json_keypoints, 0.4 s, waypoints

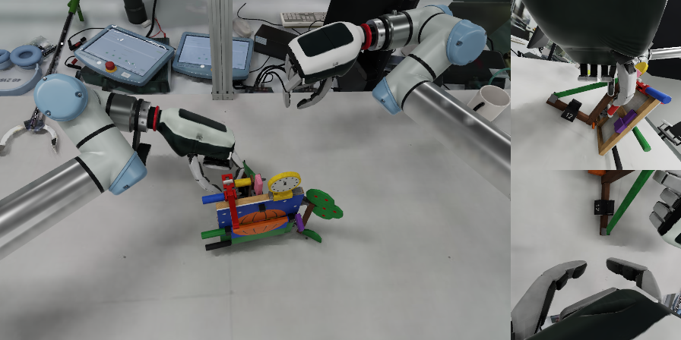R 721 -157 225, -22 38 -90, -15 90 42, 27, tips 25 108 203, 29 148 205, 11 102 144, -14 105 142, -31 108 141. L 539 6 153, -66 -30 -68, 36 -93 7, 24, tips -29 101 209, -31 139 211, -15 98 148, 10 103 143, 26 109 141. Camera 189 -13 804, 52 -6 -85, -5 -100 4
{"right": {"points": [746.8, -202.4, 333.1, 724.5, -177.7, 215.5, 717.4, -135.6, 235.0], "thumb": [25.4, 108.5, 203.4], "index": [29.5, 147.9, 205.3], "middle": [11.0, 102.3, 144.2], "ring": [-14.0, 104.6, 142.2], "little": [-31.4, 107.9, 141.2]}, "left": {"points": [618.8, 42.3, 234.5, 546.8, -14.6, 154.1, 531.2, 25.9, 151.3], "thumb": [-28.7, 101.3, 209.3], "index": [-31.3, 138.8, 211.1], "middle": [-14.5, 97.9, 148.0], "ring": [9.8, 103.3, 143.4], "little": [26.4, 108.6, 140.6]}}

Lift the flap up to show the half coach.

{"right": {"points": [747.0, -202.6, 333.2, 724.9, -179.4, 214.8, 717.2, -134.1, 235.9], "thumb": [25.1, 109.2, 203.0], "index": [29.4, 147.2, 205.1], "ring": [-14.0, 104.6, 142.1]}, "left": {"points": [646.7, 54.4, 267.5, 576.5, -8.0, 188.5, 557.4, 39.4, 184.6], "thumb": [-28.7, 101.5, 209.2], "index": [-31.3, 138.4, 211.0], "middle": [-14.5, 97.9, 147.9], "ring": [9.7, 103.3, 143.1], "little": [26.4, 108.6, 140.5]}}
